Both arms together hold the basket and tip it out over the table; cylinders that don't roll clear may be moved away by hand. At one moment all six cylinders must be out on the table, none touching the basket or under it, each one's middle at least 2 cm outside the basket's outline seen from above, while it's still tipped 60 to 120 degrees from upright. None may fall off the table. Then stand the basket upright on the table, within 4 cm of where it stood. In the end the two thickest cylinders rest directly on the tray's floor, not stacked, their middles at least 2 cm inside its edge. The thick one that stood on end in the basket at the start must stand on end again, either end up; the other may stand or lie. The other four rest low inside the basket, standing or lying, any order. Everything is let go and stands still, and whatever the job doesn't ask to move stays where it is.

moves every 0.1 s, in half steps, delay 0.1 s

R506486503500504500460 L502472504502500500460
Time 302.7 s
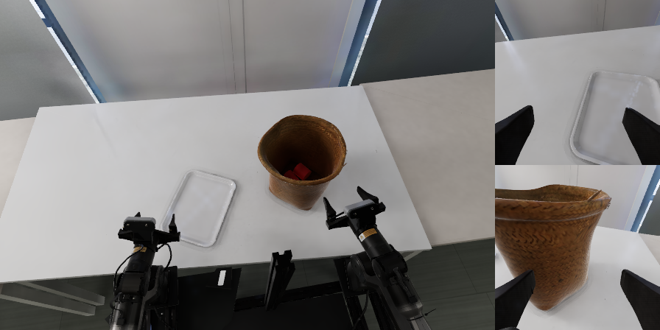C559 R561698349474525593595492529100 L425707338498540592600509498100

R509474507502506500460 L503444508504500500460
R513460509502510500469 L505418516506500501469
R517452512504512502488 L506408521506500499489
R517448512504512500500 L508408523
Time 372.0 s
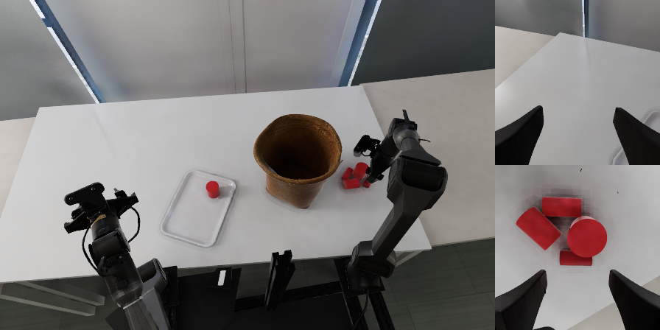C559 R600725383500600497556502583072 L397673335451550571585509552079

hold
hold
R502522500505502507508
R502540498511502513508
R504550498513502515505
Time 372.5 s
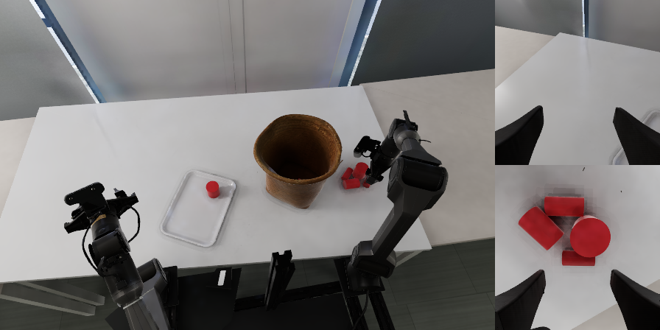C559 R600727382497600497557504582078 L397673335451550571585509552079

R503546506511502509500
R501536510508500503500
R501528510
R501522508
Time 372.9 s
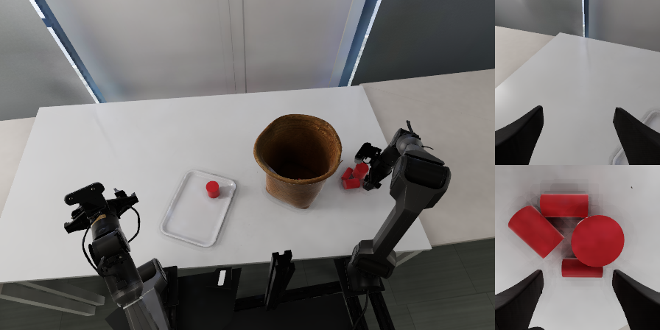C559 R600735381491600501558504582080 L397673335451550571585509552079

R501520508
R499518508
R499520508
R499520508
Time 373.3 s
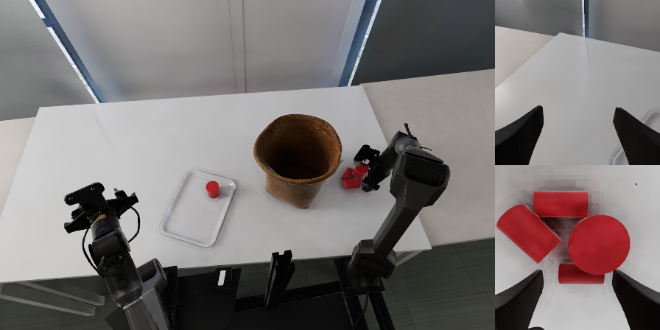C559 R600737381491600501558504582080 L397673335451550571585509552079

R499514506
R497506506
R497502506
R499500506
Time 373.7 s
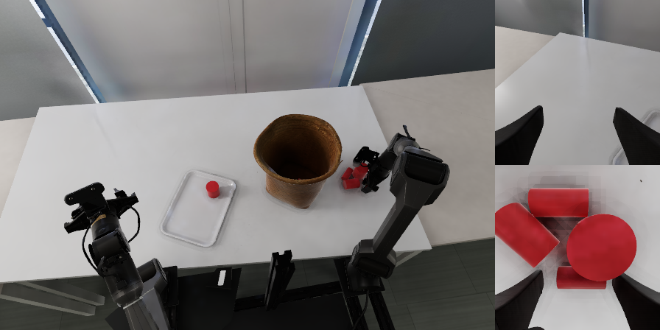C559 R600739381491600501558504581080 L397673335451550571585509552079

R499500508
R497500508
R497500506
R498500504
hold
R498500502500500500460
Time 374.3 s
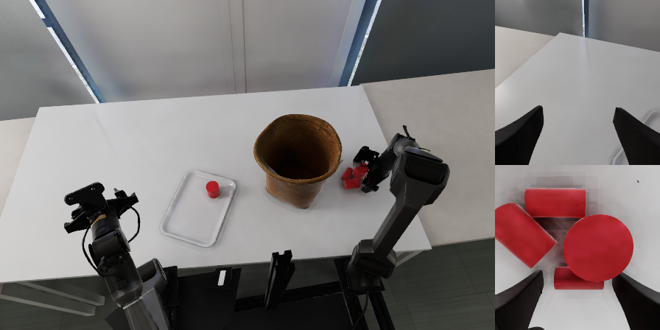C559 R601740382492600502558503582080 L397673335451550571585509552079

R500500500500500500460
R500500500500500500460
R500500500500500500460
R500500500500500500460
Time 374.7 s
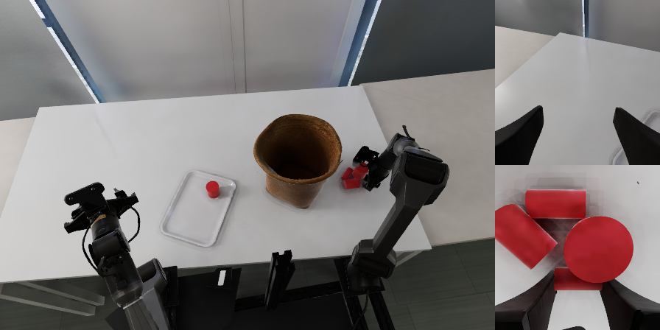C559 R600739382492600502558503582048 L397673335451550571585509552079

R500500500500500500460
hold
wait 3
R504472496504502498490
R511442495507502495490
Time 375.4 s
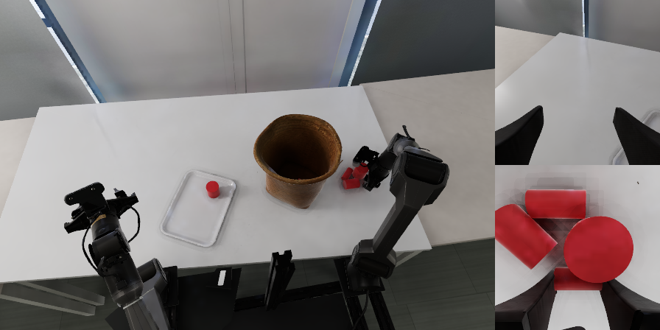C559 R600739382492600503558503582048 L397673335451550571585509552079

R505400490513504493490
R499370486515504493490
R486356483519506494490
R473354484521506494490
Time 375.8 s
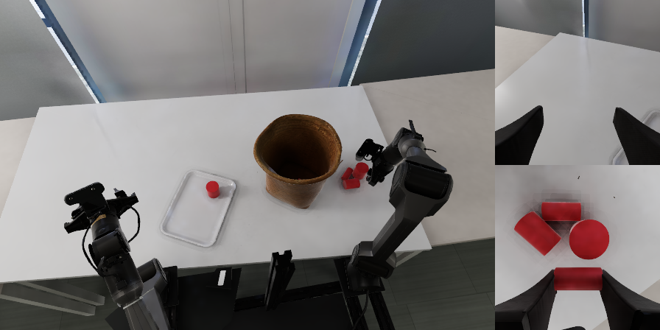C559 R599722381495599512559493581048 L397673335451550571585509552079

R457356490524504496490
R444358493528502497490
R434362494530502499490
R426364495534502499490
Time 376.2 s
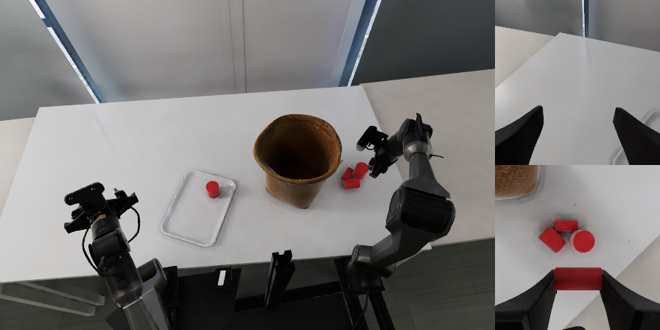C559 R592700380498596527559480578048 L397673335451550571585509552079

R418370495536502501490
R414372496538502503490
R408380496538500505490
R406388497537500507490
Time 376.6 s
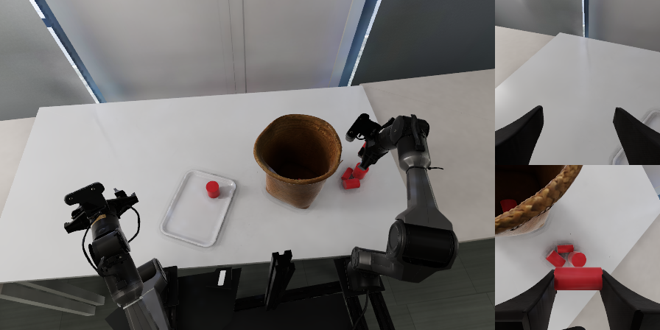C559 R579683380496590543559467574048 L397673335451550571585509552079

R409418502527500509490
R415444510519500508490
R420462517515498507490
R426488521508498505490
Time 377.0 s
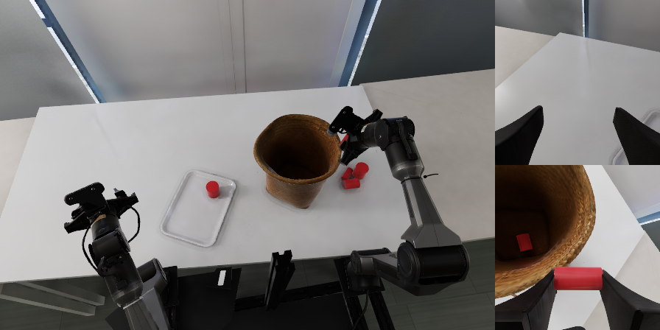C559 R561672380491584554558461571048 L397673335451550571585509552079

R429510526502498502490
R431528530496498500490
R454520524
R460528524498500498490
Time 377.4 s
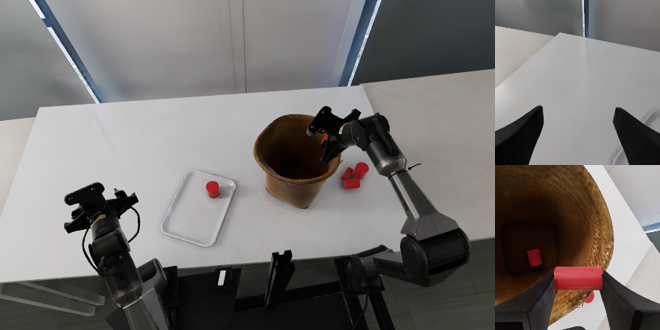C559 R550676382489585551556463574048 L397673335451550571585509552079

R462538525496500496490
R457554528495500493490
R466544521496500496490
R474552520497500494490
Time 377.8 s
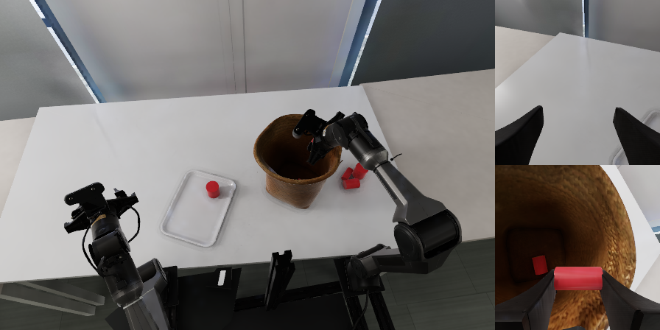C559 R542685385490588547554465577048 L397673335451550571585509552079

R476560520495500493490
R474574524495500491490
R480554518497502494490
R484556517498502496490
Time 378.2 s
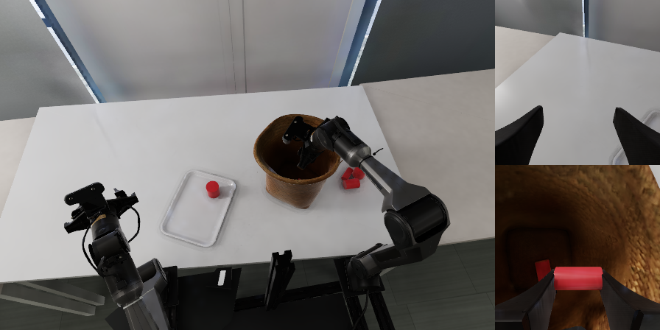C559 R538694387493590543552467578048 L397673335451550571585509552079

R486562517498502496490
R488568519497502494490
R488576517497502494490
R490578517499502494490
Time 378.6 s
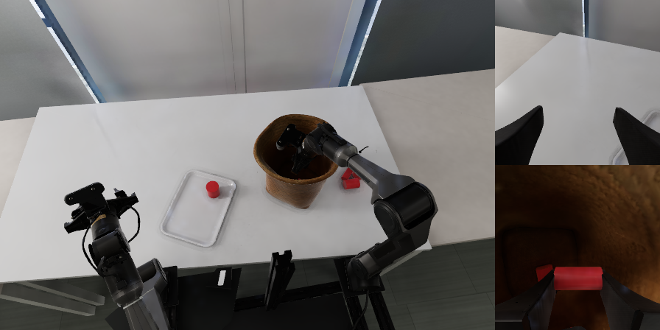C559 R536705389496592540552468579048 L397673335451550571585509552079

R491574515498502496490
R493574515
R493570513500500496490
R493566511500500496490
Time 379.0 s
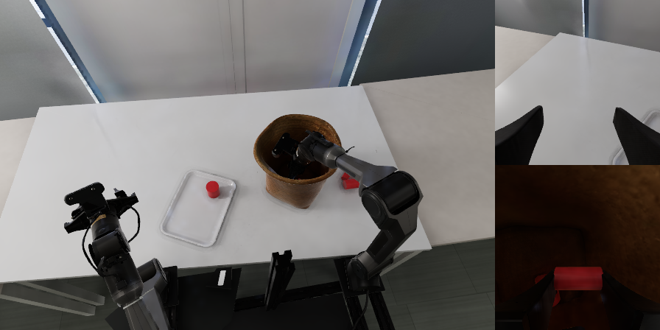C559 R535720390499593537552469580048 L397673335451550571585509552079

R495544510
R497534510
R497530510500500498490
R497530508
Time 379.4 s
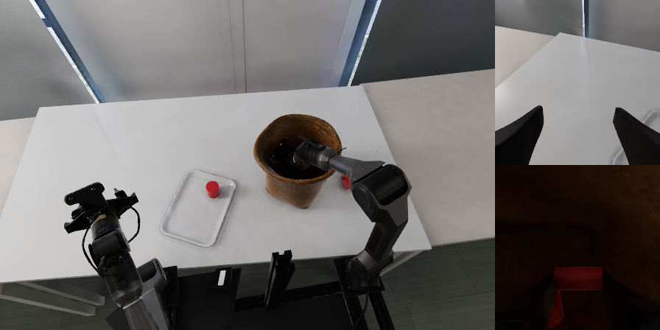C559 R534728391500593536551469580048 L397673335451550571585509552079

R497526506
R497520506
R499518506
R499516506500500500490
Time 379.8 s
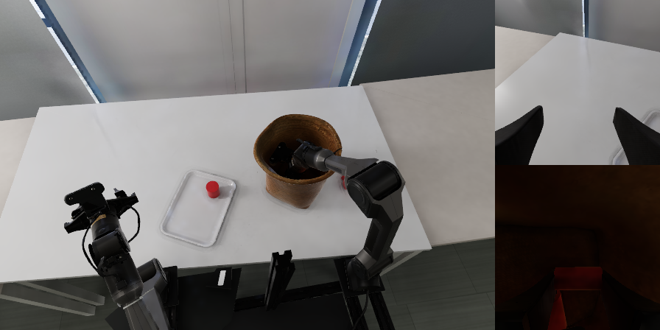C559 R534732391501594535551469580048 L397673335451550571585509552079

R499516506
R499516506
R497510506
R497504506
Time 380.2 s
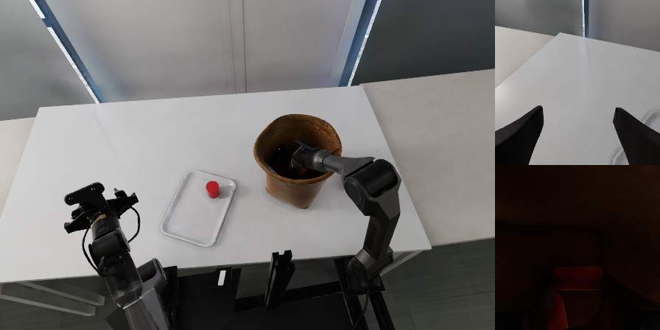C559 R534735391501594534551470581048 L397673335451550571585509552079

R500500504
R500498504
R502498504
R502498504
R502498504
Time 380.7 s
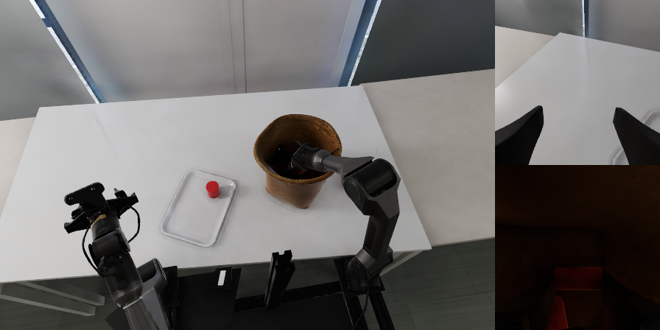C559 R534735391501594535551470581048 L397673335451550571585509552079

hold
hold
hold
R498500500500500498526
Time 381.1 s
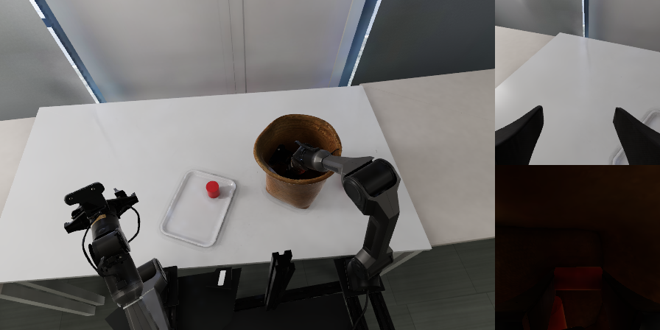C559 R534735391501594535551470581048 L397673335451550571585509552079

R500498500500500498526
R500496498500502500522
R500492496
R501476490
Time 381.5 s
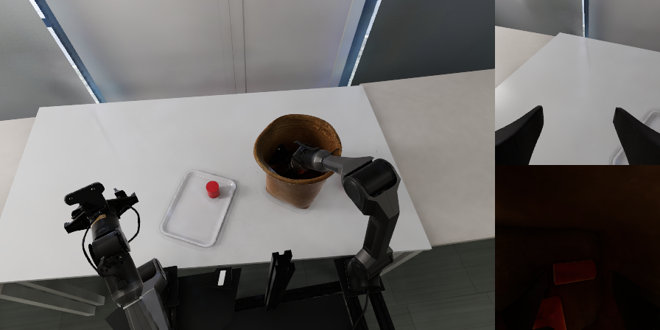C559 R534735391501594535551469580073 L397673335451550571585509552079

R499460484500504502500
R502428478501508506500
R502406476503510508500
R504390478503512512500
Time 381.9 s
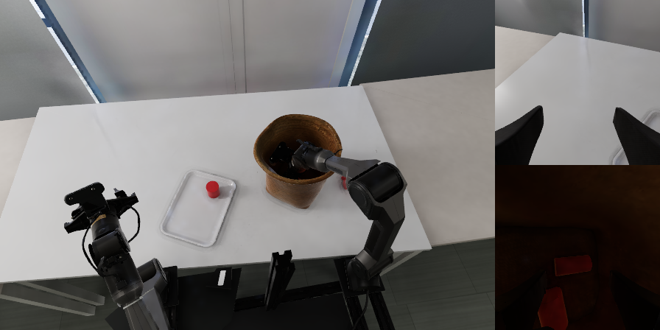C559 R534726389500593537554469578073 L397673335451550571585509552079

R503382484505512512500
R507374489507510515500
R511370489507510515500
R521368486507510517500
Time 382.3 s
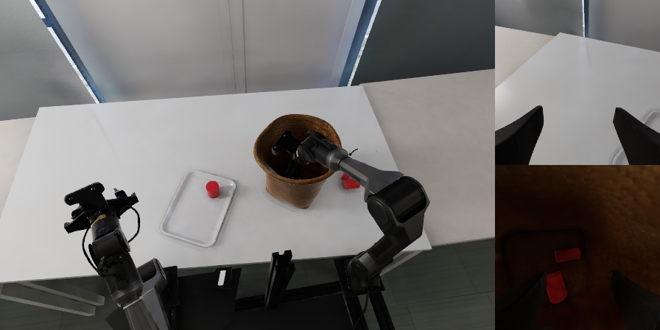C559 R534707387495591540561470574073 L397673335451550571585509552079

R530366483509512517500
R544366478510514517500
R556366475510514517500
R575376471511518515500
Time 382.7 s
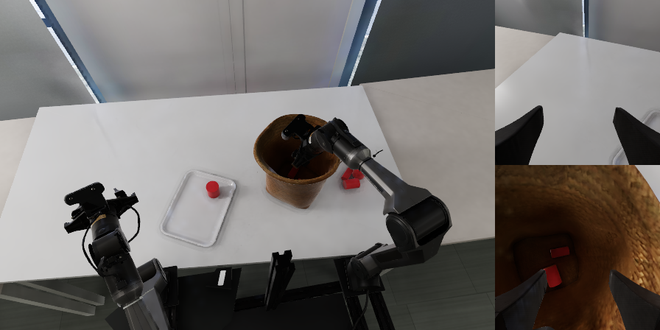C559 R540686385491588546569472567073 L397673335451550571585509552079

R589386466511520515500
R591416466509522511500
R587442468507520507500
R583458471506520505500
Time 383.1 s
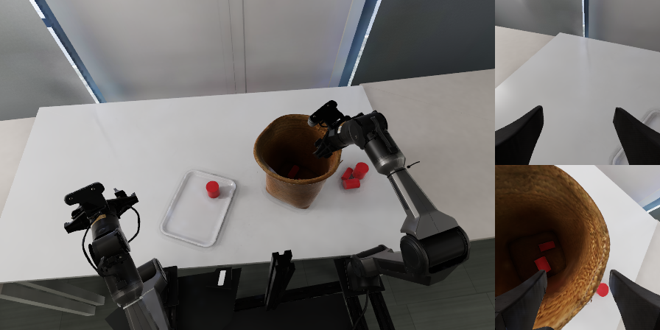C559 R553673381491585552577473558073 L397673335451550571585509552079

R558472479504514502500
R558494479498516502500
R566512478494518501500
R581520475492522501500
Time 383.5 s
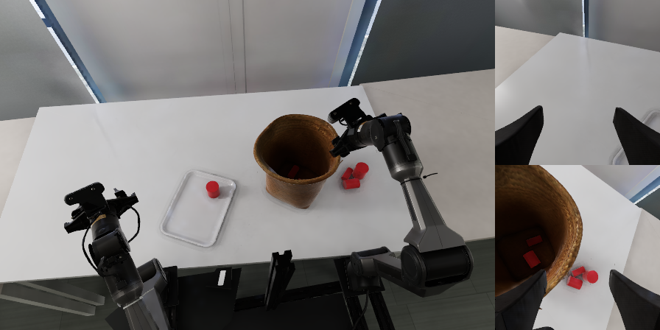C559 R565669379497584554584473547073 L397673335451550571585509552079

R574538479488522501500
R566552482484520503500
R560562485482520504500
R539544491488514503500
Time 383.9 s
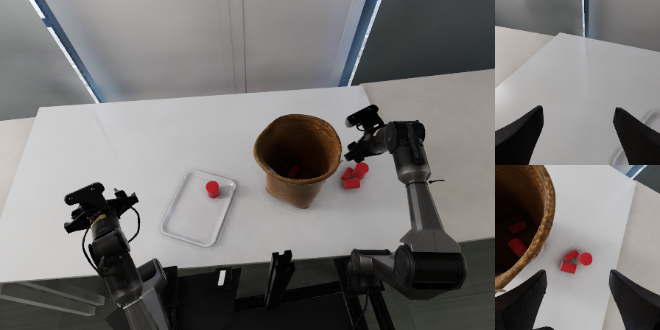C559 R578677375503588547589476538073 L397673335451550571585509552079

R528554499486512505500
R526564502483512507500
R532580505479514508500
R522562504483510507500
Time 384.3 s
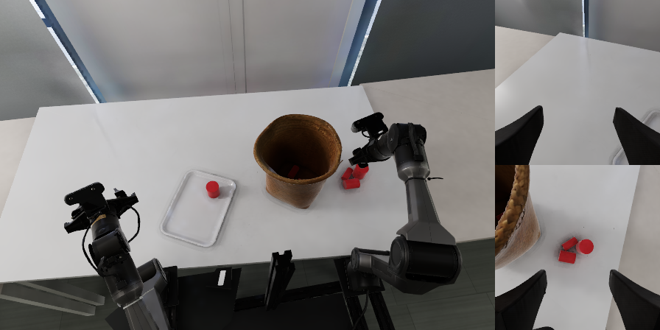C559 R582685374505592539592480534073 L397673335451550571585509552079

R516564505485510507500
R512570505483510509500
R512584505479514510500
R508560505485512509500
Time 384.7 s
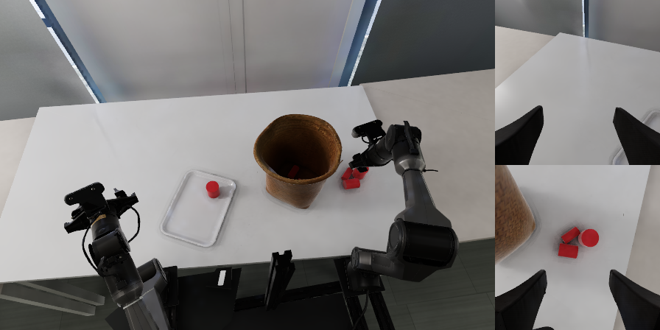C559 R585698375504596528594488531073 L397673335451550571585509552079

R503562506487512509500
R499568510487514509500
R499580510483516509500
R497564508485514507500
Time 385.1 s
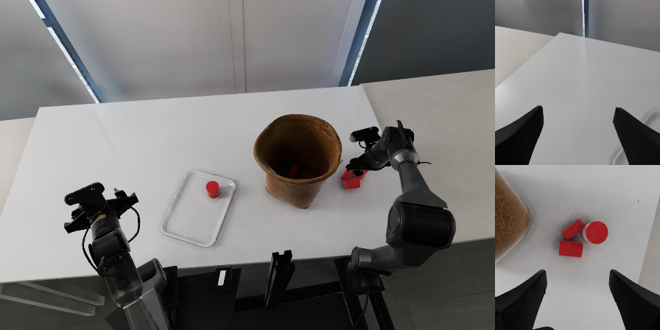C559 R586708375502598520596492527073 L397673335451550571585509552079

R495554506489510507500
R493546505489510505500
R493546505489508505500
R493540505491508505500
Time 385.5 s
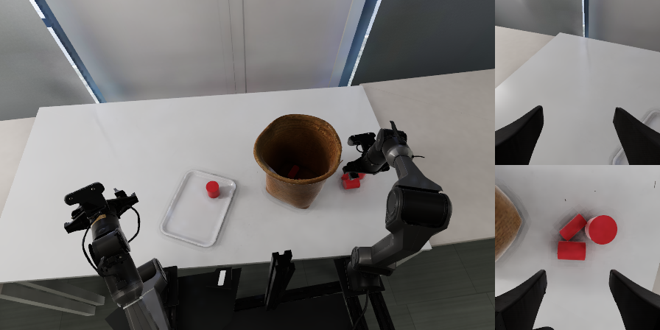C559 R586718376501599512598497520073 L397673335451550571585509552079

R494532503493506505500
R494526503496506504500
R492522501496506504500
R492522501496506504500
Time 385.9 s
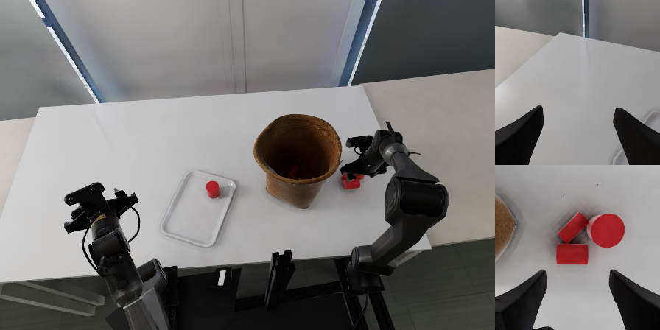C559 R586722377500600509598498518073 L397673335451550571585509552079

R494522501494504503500
R494522501494504503500
R494516501
R494506501
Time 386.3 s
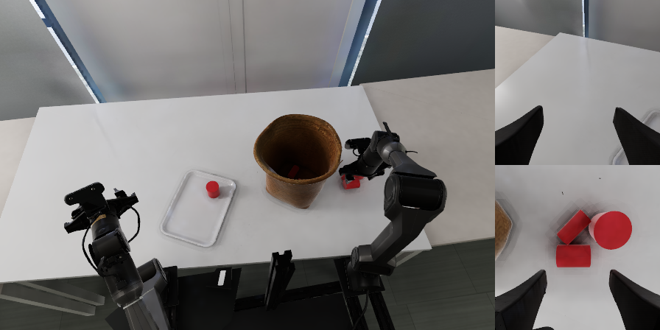C559 R585725377500600506599499516073 L397673335451550571585509552079

R494500503
R496500504
R496500504
R496500504
R496500502
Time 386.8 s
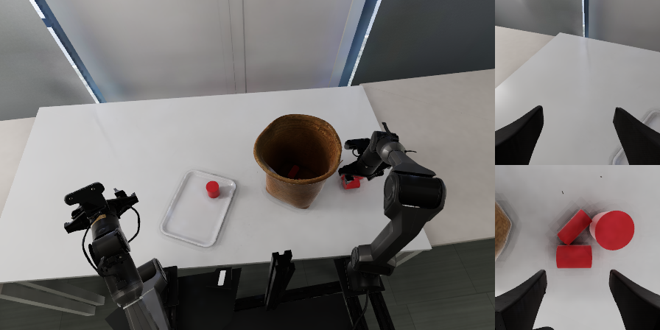C559 R585726377499600506599500515073 L397673335451550571585509552079

hold
hold
hold
hold
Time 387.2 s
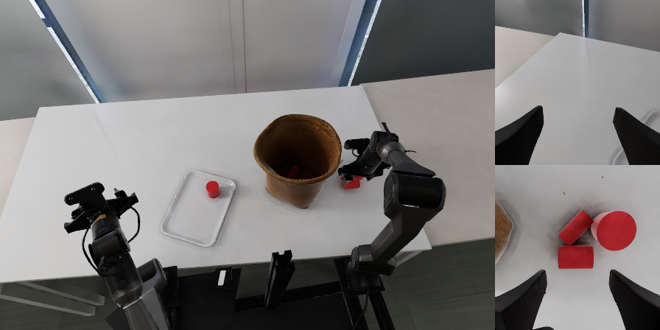C559 R585726377499600506599500515073 L397673335451550571585509552079

R497520506500500500508
R495538510500500500508
R495548510
R496536502
R496532496
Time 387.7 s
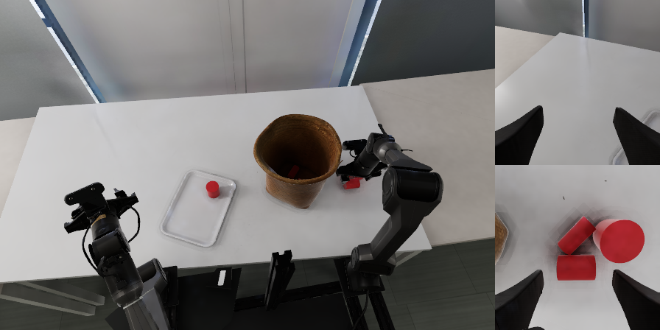C559 R584731379499600507599500515080 L397673335451550571585509552079

R498528496
R498530496
R499526494
R499524494
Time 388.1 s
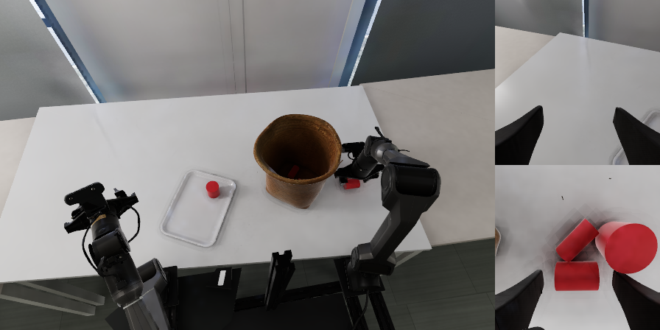C559 R584735380499600507599500515080 L397673335451550571585509552079

R499522492
R499522494
R499522494
R499516492
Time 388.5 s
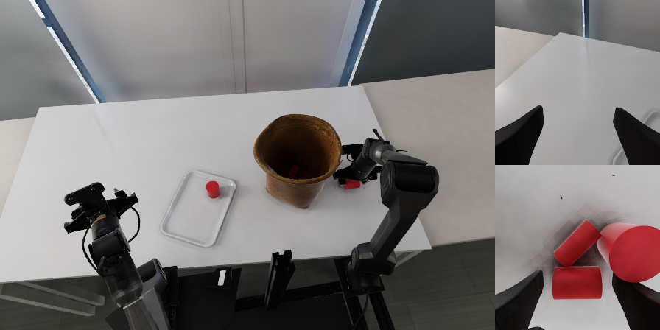C559 R584738380499600507599500515080 L397673335451550571585509552079

R499510492
R499506492
R499504492
R499504492
R499504492
R499504492
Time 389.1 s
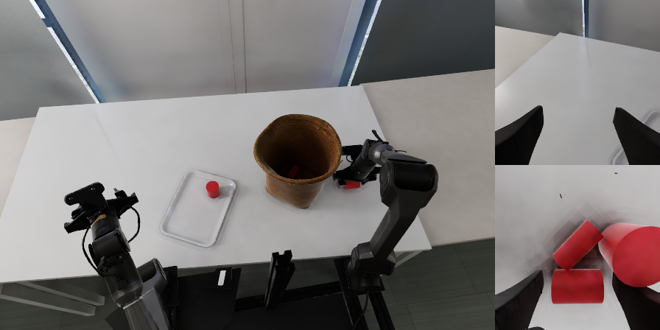C559 R584739380499600506599500515080 L397673335451550571585509552079

R501502494
hold
hold
hold
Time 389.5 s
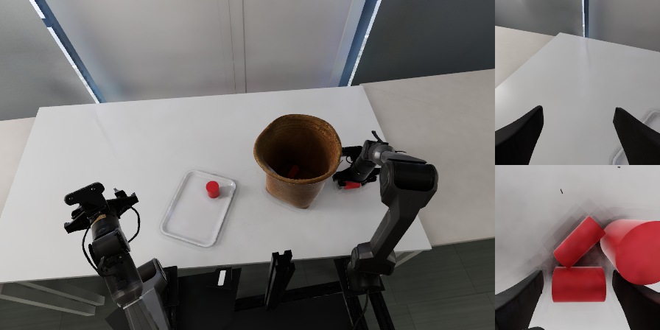C559 R583739379499600506599501515080 L397673335451550571585509552079

R500500500500500500460
R500500500500500500460
R500500500502500500460
R500500500500500500460
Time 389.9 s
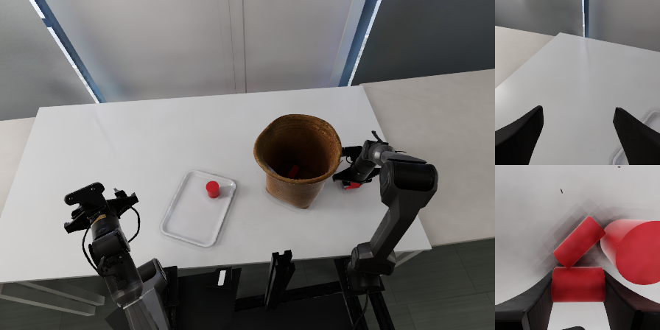C559 R583739379499600506599501515048 L397673335451550571585509552079

R500500500500500500460
R500500500500500500460
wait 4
R500474496500502504490
R499448492499504510490
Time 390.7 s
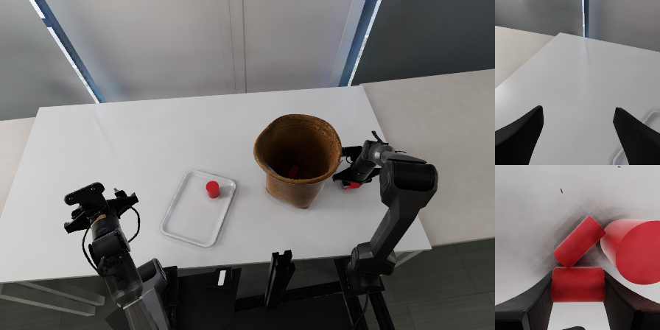C559 R583739379498600506599501515048 L397673335451550571585509552079

R503404492503504514490
R511372495509506515490
R516356505517508512490
R517352512521508508490
